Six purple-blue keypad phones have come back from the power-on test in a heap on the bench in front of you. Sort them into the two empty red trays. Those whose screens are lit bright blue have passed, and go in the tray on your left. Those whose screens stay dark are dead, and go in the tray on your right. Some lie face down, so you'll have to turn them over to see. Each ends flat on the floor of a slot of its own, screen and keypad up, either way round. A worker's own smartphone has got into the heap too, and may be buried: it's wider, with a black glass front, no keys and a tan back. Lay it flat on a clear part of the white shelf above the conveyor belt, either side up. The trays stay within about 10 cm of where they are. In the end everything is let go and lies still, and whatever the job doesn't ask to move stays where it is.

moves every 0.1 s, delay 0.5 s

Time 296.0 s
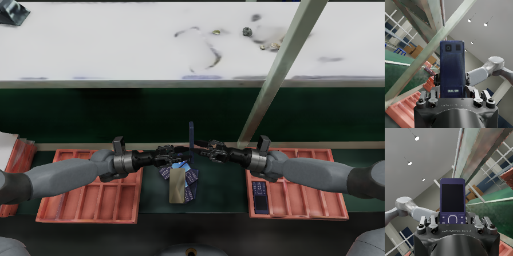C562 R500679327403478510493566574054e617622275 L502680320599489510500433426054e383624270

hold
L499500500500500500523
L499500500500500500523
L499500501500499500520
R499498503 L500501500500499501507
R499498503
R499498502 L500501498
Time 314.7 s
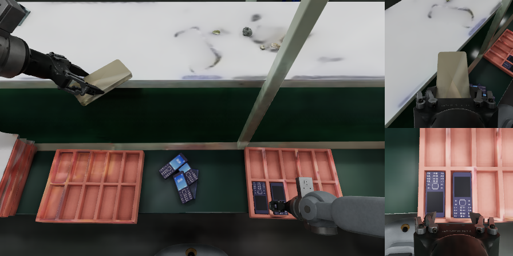C562 R589732285495598517600507494070e615575252 L442619342540585533567497426068e401553228

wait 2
L498500505e501500504
L494502519500498499490e507500518
L490506537499497498490e514502537
L486511552499497499490e520506553
L486514562499497500490e525513562
L490517565e527520565
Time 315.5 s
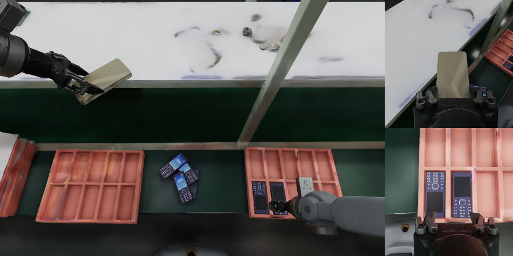C562 R589732285495598517600507494070e615575252 L442619343540585534567498426068e403553231

L496520562502501501490e526526562
L501520553503502502490e524528552
L504518540502502502490e519525540
L505511525501502502490e512518525
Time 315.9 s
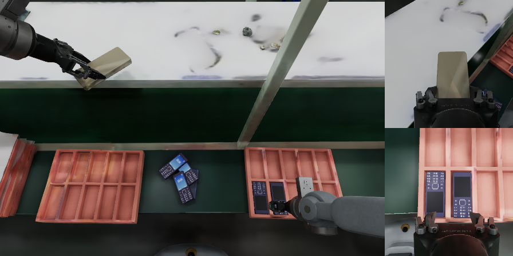C562 R589732285495598517600507494070e615575252 L439623362541585533570495428068e410556247

L501504511e504508511
L500499503
hold
hold
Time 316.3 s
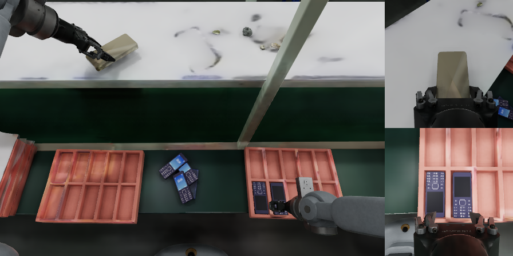C562 R589732285495598517600507494070e615575252 L441632383541585534568497426068e420564266

hold
L501502499
L500504499
L500505499
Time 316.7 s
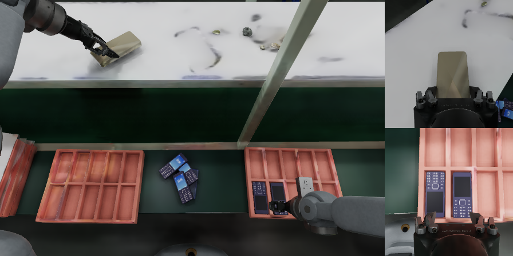C562 R589732285495598517600507494070e615575252 L441632385540585534567498426068e422568271

L500504499
L501504499
L501504500500501499490
L501505499
L500504500
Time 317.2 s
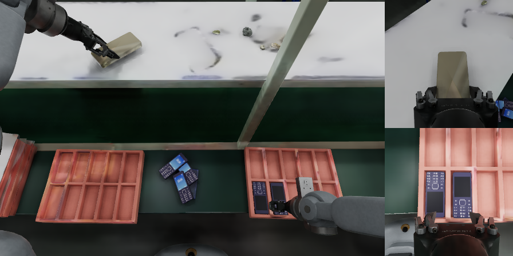C562 R589732285495598517600507494070e615575252 L441634385540585534567498426068e422568271

L500504500
L501505500e494501498
L501506500
L501505499
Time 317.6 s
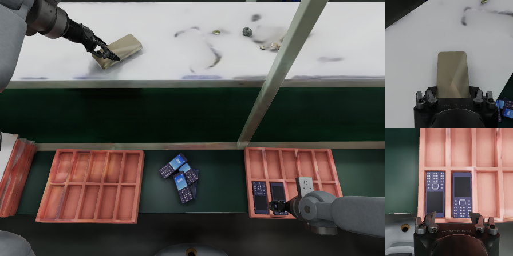C562 R589732285495598517600507494070e615575252 L442635385540585534567498426068e421568271

L500505499
L500506499
L500506500
L500500500
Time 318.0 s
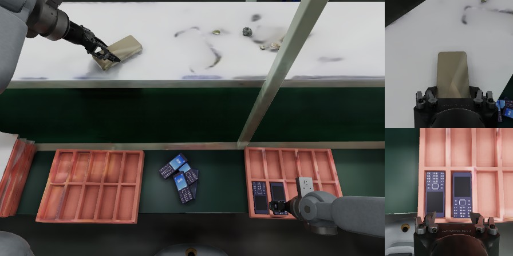C562 R589732285495598517600507494070e615575252 L442637385540585534567498425068e420568271

hold
hold
hold
L500502500500500500517
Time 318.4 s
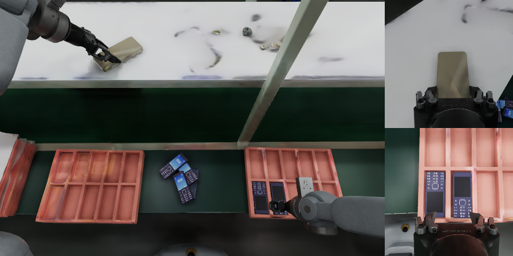C562 R589732285495598517600507494070e615575252 L442638385540585534567498425068e420568271

L500501500500500500517
L500501500500500500515
L500501500500500500505
hold
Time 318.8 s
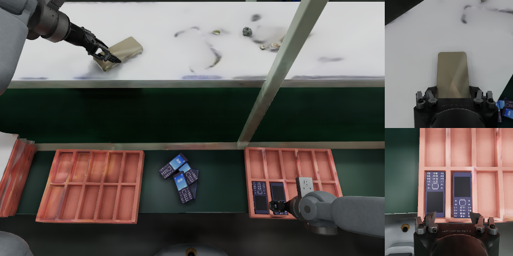C562 R589732285495598517600507494070e615575252 L442637385541585534567498425068e420568271

hold
hold
L495482494
L490464487
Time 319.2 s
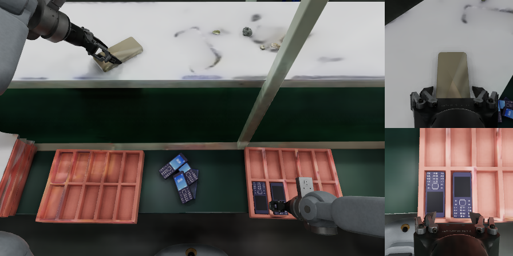C562 R589732285495598517600507494070e615575252 L442638385541585534567498425083e420568270

L489458477501499501490
L493466468501499501490
L499474460500500500492
L501478457
L501479456
L501478456
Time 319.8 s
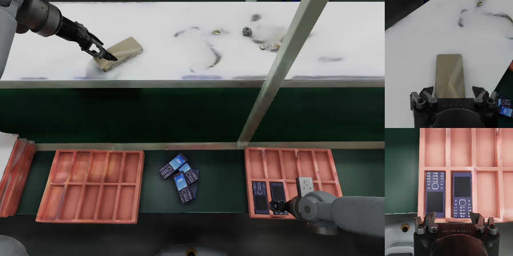C562 R589732285495598517600507494070e615575252 L439626380541585534566498425081e419564265

L500489474
L500499491
L498505498
L497502500
